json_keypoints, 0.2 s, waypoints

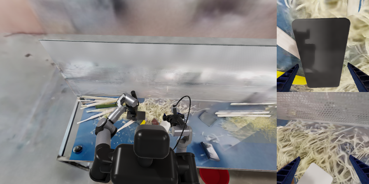R 440 -219 128, 80 12 -59, 15 -99 1, 103. L 461 75 24, 2 -13 -99, 100 -3 2, 103. Camera -113 17 1261, 55 4 -83, 5 -100 -1
{"right": {"points": [343.8, -233.4, 199.1, 430.3, -158.4, 127.7, 449.2, -280.4, 129.1]}, "left": {"points": [458.7, 89.7, 143.3, 522.5, 72.9, 25.6, 399.2, 76.4, 22.9]}}

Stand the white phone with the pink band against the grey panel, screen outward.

{"left": {"points": [458.5, 89.8, 140.6, 521.6, 72.8, 22.5, 398.3, 77.3, 20.5]}}
